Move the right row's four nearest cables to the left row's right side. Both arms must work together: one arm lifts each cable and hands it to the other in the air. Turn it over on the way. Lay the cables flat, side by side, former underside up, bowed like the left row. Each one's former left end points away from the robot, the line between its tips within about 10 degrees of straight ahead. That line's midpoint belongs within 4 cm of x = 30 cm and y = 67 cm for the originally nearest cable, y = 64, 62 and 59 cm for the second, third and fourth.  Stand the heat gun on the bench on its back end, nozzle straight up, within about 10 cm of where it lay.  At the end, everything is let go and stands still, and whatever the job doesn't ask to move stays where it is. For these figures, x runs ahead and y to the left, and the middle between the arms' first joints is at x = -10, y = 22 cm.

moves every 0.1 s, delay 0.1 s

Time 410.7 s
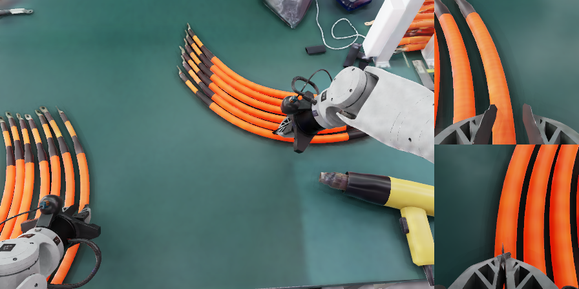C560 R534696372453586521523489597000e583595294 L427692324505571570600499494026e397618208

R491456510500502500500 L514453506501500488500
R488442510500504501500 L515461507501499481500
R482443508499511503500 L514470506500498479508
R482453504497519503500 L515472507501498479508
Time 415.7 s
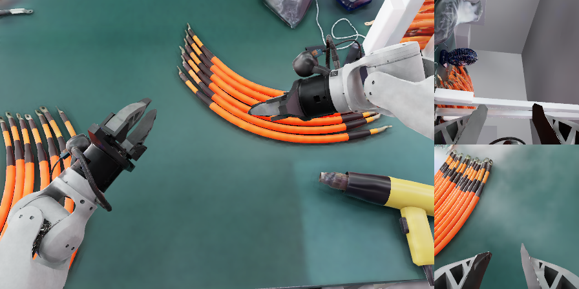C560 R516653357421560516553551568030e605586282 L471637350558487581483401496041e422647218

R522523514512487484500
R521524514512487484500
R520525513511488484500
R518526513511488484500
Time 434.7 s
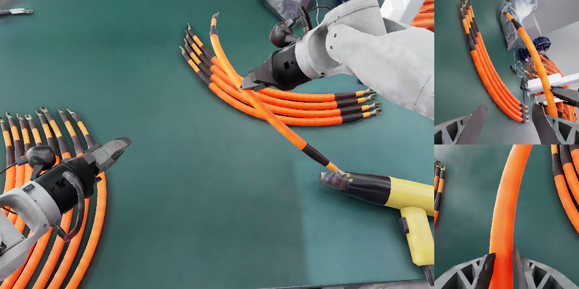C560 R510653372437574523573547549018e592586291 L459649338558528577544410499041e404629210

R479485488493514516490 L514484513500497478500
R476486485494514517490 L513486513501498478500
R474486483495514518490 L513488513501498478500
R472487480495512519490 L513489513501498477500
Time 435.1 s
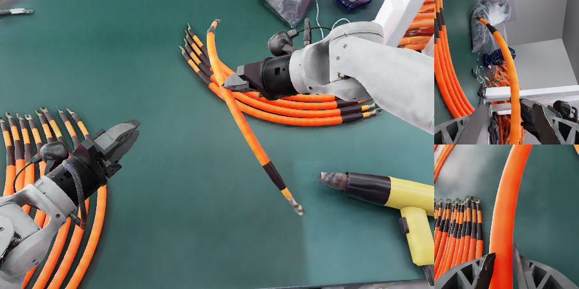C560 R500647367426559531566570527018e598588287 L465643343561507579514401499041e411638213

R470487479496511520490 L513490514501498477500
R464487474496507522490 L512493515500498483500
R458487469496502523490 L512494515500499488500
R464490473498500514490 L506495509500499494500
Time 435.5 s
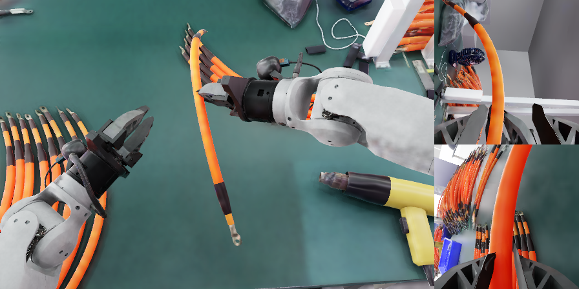C560 R487641358415537539544589514018e602595283 L470639349559490580487401497041e419645217

R470493478499499506490 L501498503
R483494489
R494497496
R500498501
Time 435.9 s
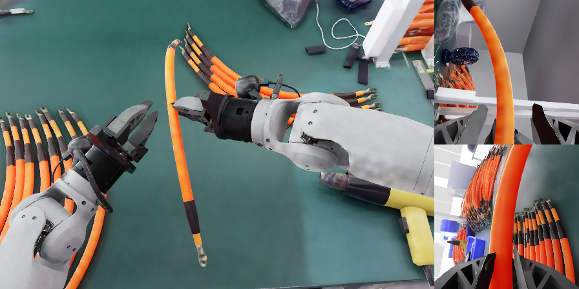C560 R478639350412529538536593512018e601598284 L471639350558488580484401497041e421647218

R500498501
R500498501
R500498501
R500498501
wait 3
L506499508
L511498515
L517496521
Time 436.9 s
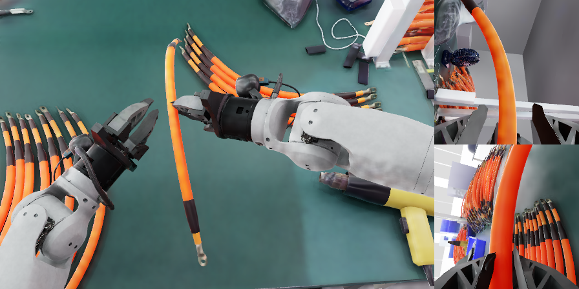C560 R478638351412529538536593512018e601598284 L473638353558488581483401497041e423647221

L520496525
L516495519500500500500
L510495512
L505498506500500500460
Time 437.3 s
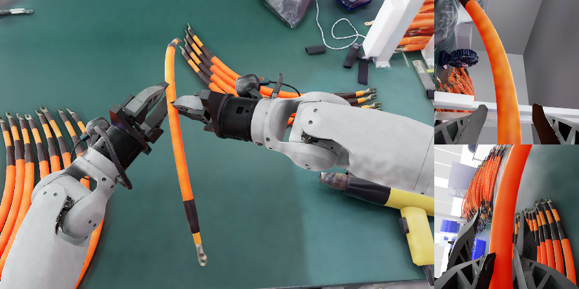C560 R478638351412529538536593512018e601598284 L478637360558488581483401498041e426649228

L502500502500500500460
L501501501500500500473
L501500500500500500483
L500500500500500500483
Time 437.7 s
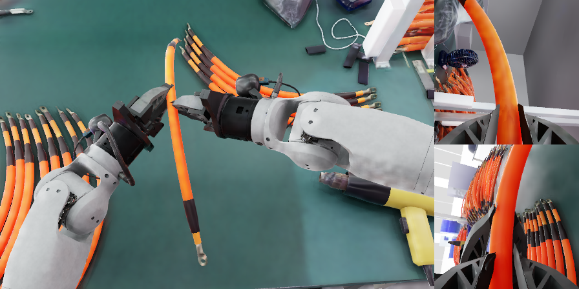C560 R478638351412529538536593512018e601598284 L479637361558488581483401498017e427649229

L500500500500500500483
R500501500500500500514
R500501500500500500514
R500501500500500500511
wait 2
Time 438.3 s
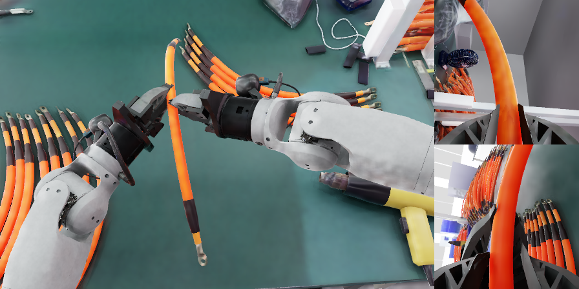C560 R478638351412529538536593512030e601598284 L479637361558488581483401498017e426649229

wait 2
R512499494 L492502490
R524497488 L484504479500500502490
R542508484 L479508474499502512490
R552519481 L479511473497503521490
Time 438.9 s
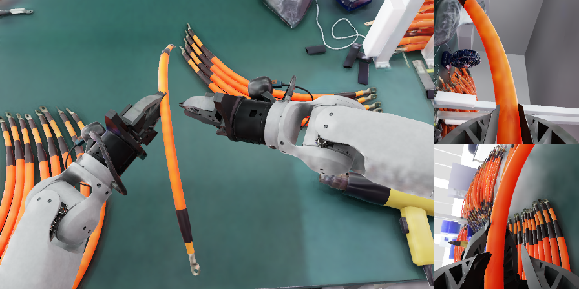C560 R487638347412528538535593513030e608597278 L474639354559493580490401499017e422646223

R556533485500498495500 L480510476498503525490
R553536489500495492500 L483509479498503525490
R546530496502490487511 L485510481498504525490
R539525500503487483511 L485510481499504525490
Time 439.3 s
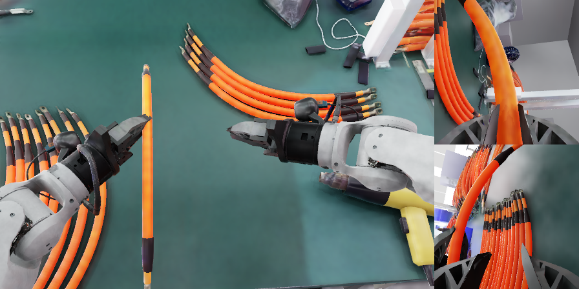C560 R509652342413538530545588519035e616595269 L467644345560519577526403504017e410637217

R534516502505486482516 L485512482499504525490
R534516502505485481511 L486513483499504525490
R534515502504485482516 L487514484500503526490
R535514503504485482511 L488514484500504525490
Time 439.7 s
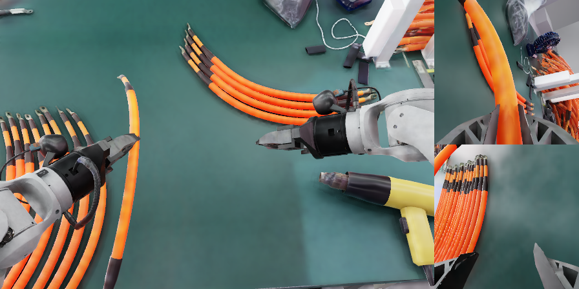C560 R522659342419557516558573535053e616592270 L462649339554540574556417505017e402628215

R537514502504485481516 L488515484500504524490
R538513502505485481512 L487517486500504525490
R539513502505485482516 L490518486500504525490
R540512501504485482511e491477511 L491518487501504525490
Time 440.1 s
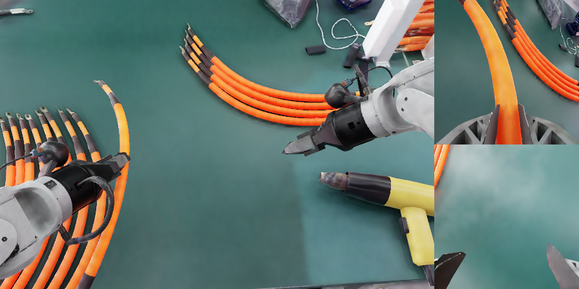C560 R540666343438579502565549558076e613587274 L456658332536560571585447502017e397620214

R540510500504485481506e490474511 L492518488501504524490
R543509500504485480500 L492520489501504524490
R542507498504485481500 L493521490502504524490
R541506497504485481500 L494522491502504524490
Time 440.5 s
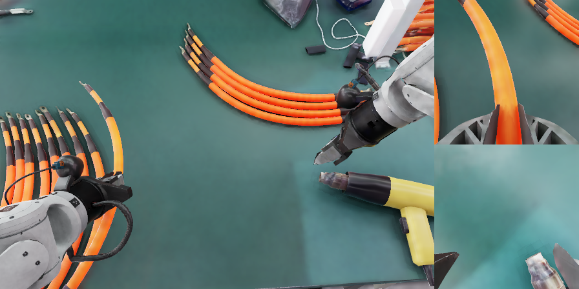C560 R557671343463593497561527575081e610579277 L451667328515570570598481497017e396618216

R538505496504484482500 L494537490501503517490
R537505494504484482500 L494550490501502510490
R536503491504484482500e496478497 L494550491499501506490
R534501489504484482500e497477496 L499540493
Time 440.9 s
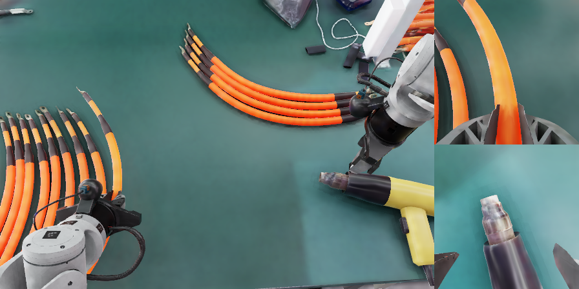C560 R572673342487599498548508587081e609573277 L448681325504570571600500494017e398622216

R535500486504484480500 L500519498
R533500483504484481500 L499507499
R527498479503489487500
R523498476501494493500
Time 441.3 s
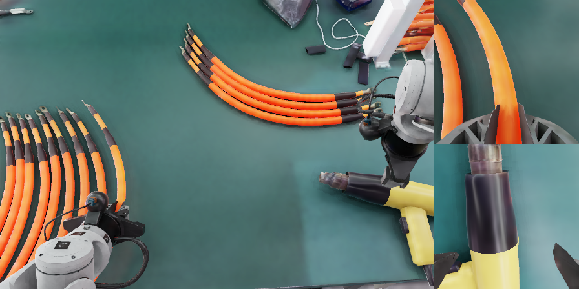C560 R587673336514599505526491596081e609566274 L448689323504571570600500494017e399624215

R512499485500497497500
R502500495
hold
hold
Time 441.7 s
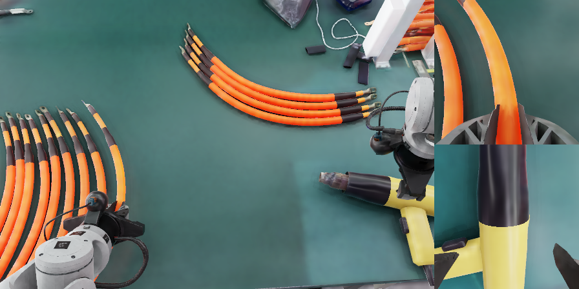C560 R591672332518598506522490597081e612565270 L448689324504571570600500494017e400625215

hold
R501506499 L500506500
R502513499 L500512500500499500490
R503519500500499500500 L501517498
R504522501 L502516499
R504523500 L501515499
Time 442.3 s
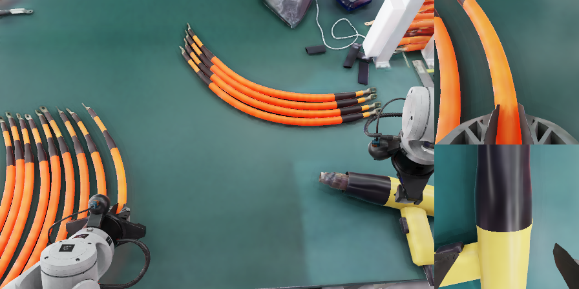C560 R593679332518598507521489597081e612568271 L448694324503571570600501495017e401627215

R503522500 L501513499
R503522501 L501510499
R503523501 L501507499
R503523501 L501504500
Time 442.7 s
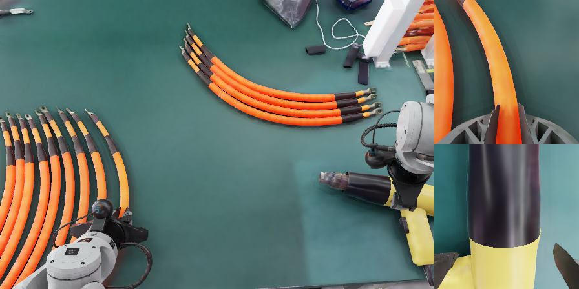C560 R594689332518598507521489597081e611572274 L448698324503571570600501495017e402628215

R503522501 L501503500
R503516501
R501510501
R500504501500500501460e496499504 L500501499500500499514
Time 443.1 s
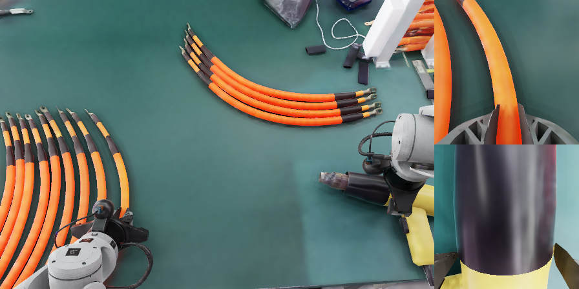C560 R596695333518598506521490597081e610576276 L448699324503571570600501495017e403629215

R499501501500500501460 L500501499500500499510
R502499501500500499460 L499501499500499500507
R501499501500500499460
R501499501501500500460
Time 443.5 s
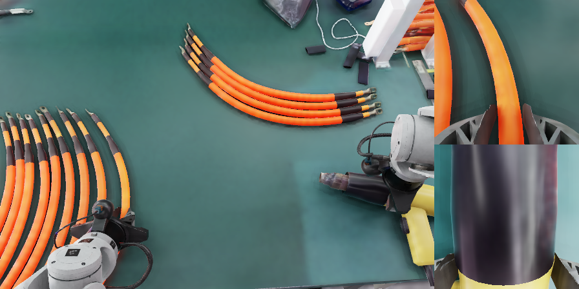C560 R595696333517598506521490597065e609576277 L448699324503571571600500495026e403629215

R501499501501500500460
hold
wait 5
R500491500 L500493500
R500482500 L500486500
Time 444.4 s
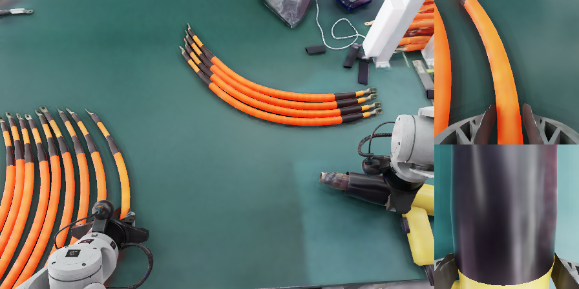C560 R595695333517598507521489597065e610575276 L449699324503571571600500496026e402629215

R500464501502502504490 L499472500
R500451501504503508490 L499462500
R500458504509504514490 L500457501
R498471504511505518490 L500457501
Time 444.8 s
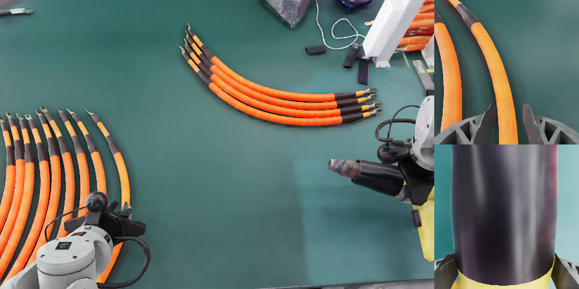C560 R595680333509599511524487596065e616570267 L449687323503571570600499496026e400625215

R500481500510506519490 L499466501
R498481502511506520490 L499474501
R498483503511506520490 L499487500
R498484503511506520490 L500495500
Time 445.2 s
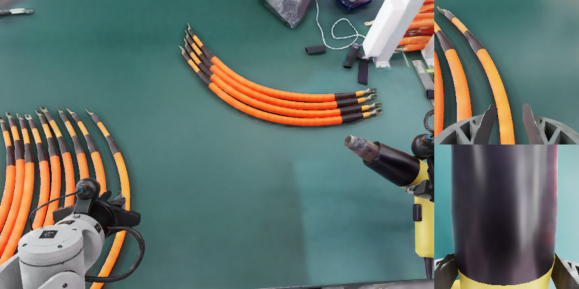C560 R595671334480594527538482591065e627580245 L449674324503570571600499496026e397621215

R499486503511506519490
R499488504512506520490
R499488505512506520490
R501489504511506519490
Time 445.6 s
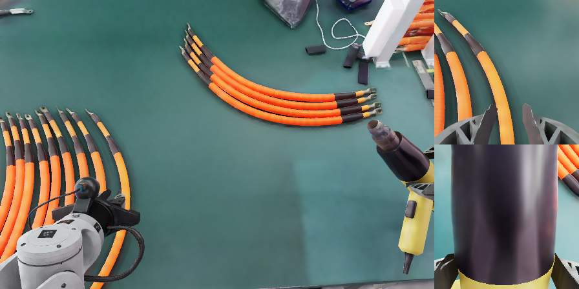C560 R595667334457580543551482584065e629597229 L449674324503570571600500496026e397620215

R500490504511506520490
R501492504512506520490
R501495503511506519490
R501497502510506520490
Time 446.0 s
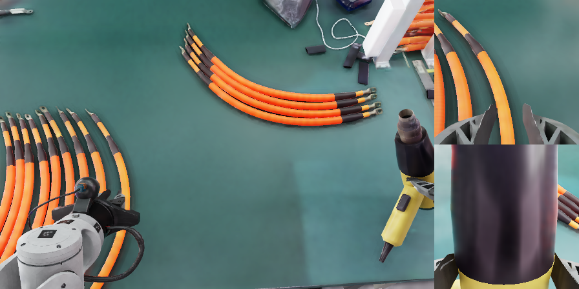C560 R595665335443560556561486578065e627608221 L449674324503570571600500495026e397620215

R501498502511506520490
R501501502511507519490
R500503502511506520490
R500504502511506520490
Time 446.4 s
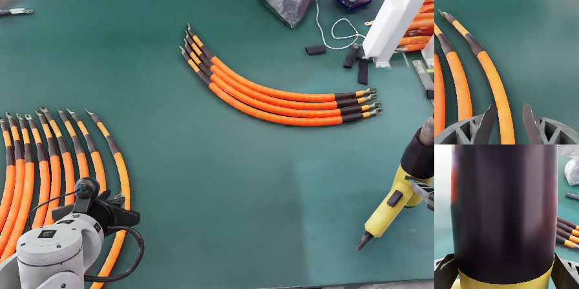C560 R595665336435533568571494570065e622619217 L449674324503570571600500495026e397620215

R501510502507504512490
R501515502503502505490
R501506502
hold
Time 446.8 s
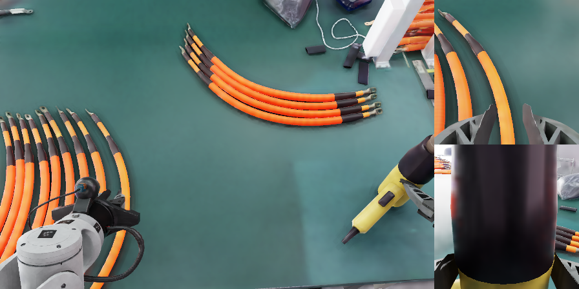C560 R595671336435519573575500566065e617627218 L449674324503570571600500495026e397620215

R500496501
R500496501
R500496501
R500497501
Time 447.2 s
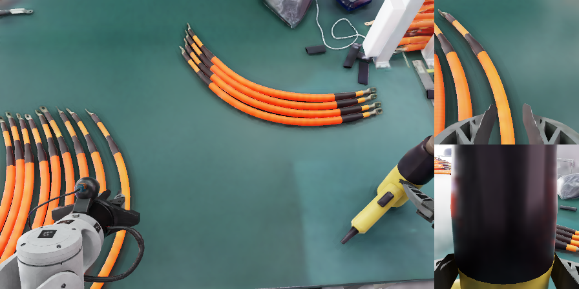C560 R595671336435518573575500566065e617628218 L449674324503570571600500495026e397620215

R500498500
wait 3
R500501500
R500502500
R500503500
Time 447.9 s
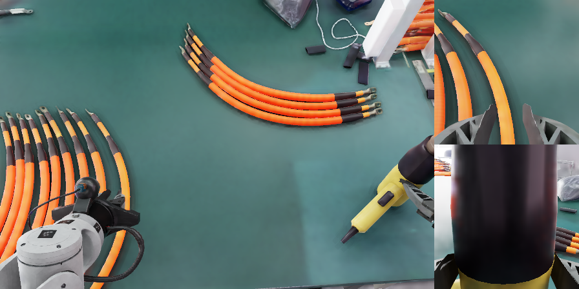C560 R595670336435517574575500566065e617628218 L449674324503570571600500495026e397620215

R499505500
R499506500
R499506499
R500505499
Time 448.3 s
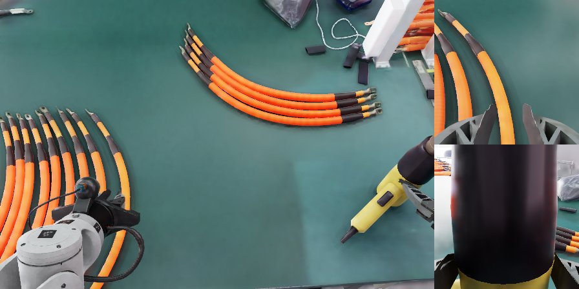C560 R595671336435517574575500566065e616628218 L449674324503570571600500495026e397620215

R500506500
R499506500
R500507499
R500509499
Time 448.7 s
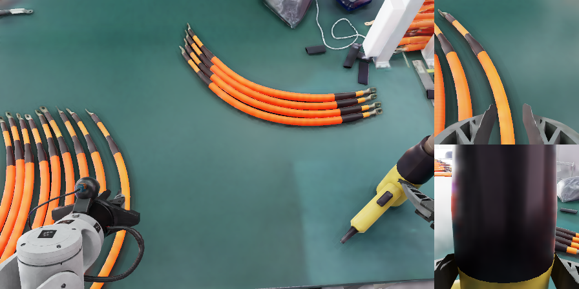C560 R595671337434516573574499567065e616629219 L449674324503570571600500495026e397620215

R501510499
R500500500500500500490
hold
hold
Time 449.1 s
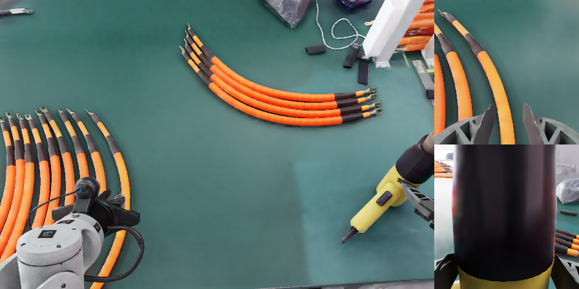C560 R595671337434516573574499567065e616629219 L449674324503570571600500495026e397620215

hold
hold
R500501500500500500518
R500501500500500500518
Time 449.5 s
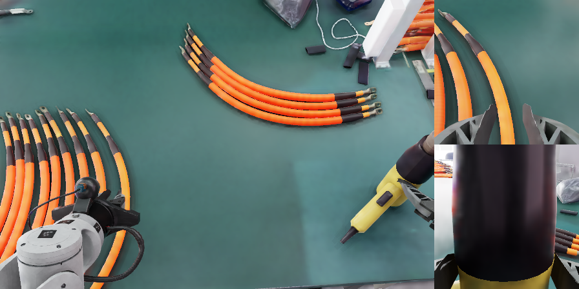C560 R595671337434516573574499567066e616629219 L449674324503570571600500495026e397620215

R500501500500500500515
R499503499
R499503499
R499503499
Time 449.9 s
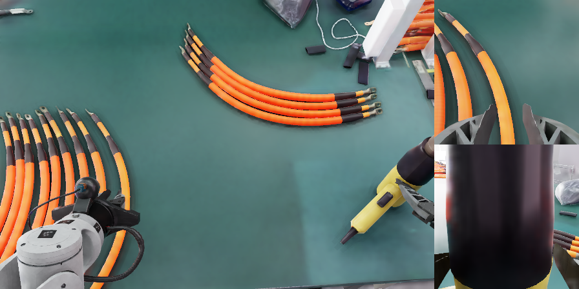C560 R595671337434515574574499567081e616629219 L449674324503571571600500495026e397620215

R500502499
R504498495499500499500
R508494490
R514487484496500497500
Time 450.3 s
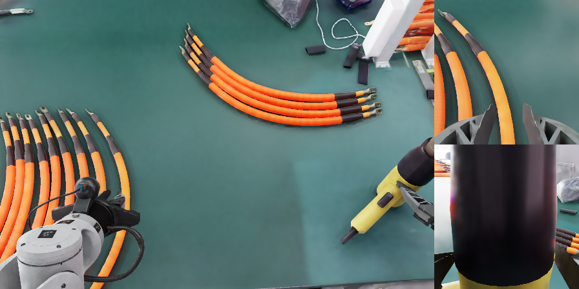C560 R596671336434516573574499567081e617628218 L449674324503571571600500495026e397620215

R517485479494500495500
R519482478494500494500
R519484477494500495500
R515486481496499496500
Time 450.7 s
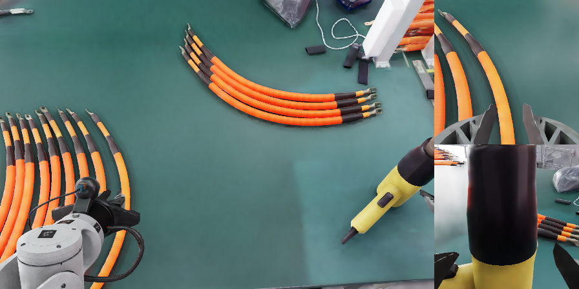C560 R603665328436526572575499567081e620619211 L449674324503571571600500495026e397620215

R511489486498499498500
R505494494
R501498499
hold
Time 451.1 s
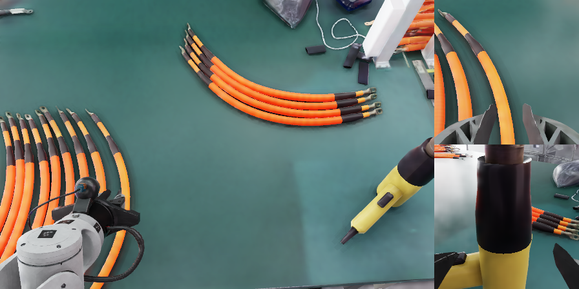C560 R607661323436530571574499567081e621615207 L449674324503571571600500495026e397620215

hold
hold
hold
hold
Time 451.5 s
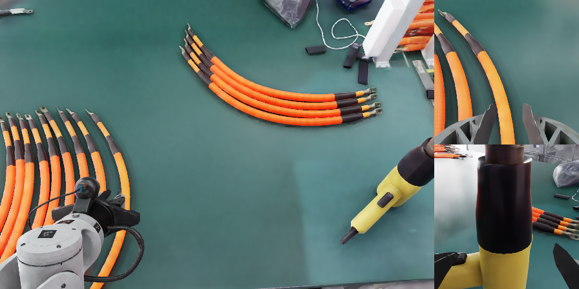C560 R607661323436530571574499567081e621615207 L449674324503571571600500495026e397620215

hold
hold
hold
hold
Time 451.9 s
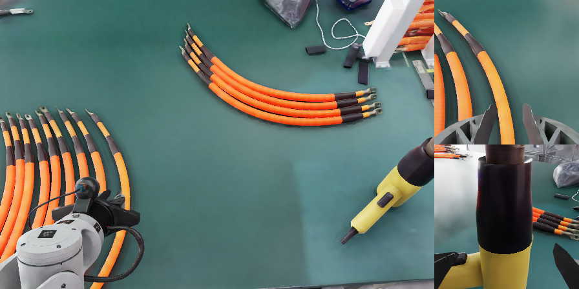C560 R607661323436530571574499567081e621615207 L449674324503571571600500495026e397620215

hold
hold
hold
